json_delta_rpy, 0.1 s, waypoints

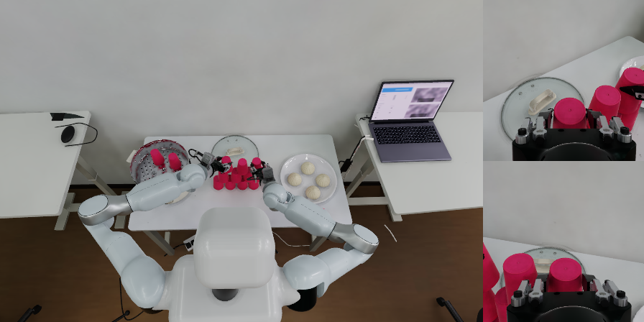R 593 -136 240, 83 19 -52, 22 -98 0, 47. L 594 9 265, 61 -43 -67, -57 -82 0, 47. Camera -93 -48 1414, 51 -1 -86, -3 -100 -1

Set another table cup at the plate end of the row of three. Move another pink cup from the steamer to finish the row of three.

{"right": {"position": {"x": -1.6, "y": 1.3, "z": -4.6}, "rotation": {"roll": 0.6, "pitch": 0.2, "yaw": 0.8}, "grip": 0.74}, "left": {"position": {"x": -1.3, "y": -11.8, "z": -25.9}, "rotation": {"roll": 0.3, "pitch": 0.6, "yaw": -0.4}, "grip": 0.43}}
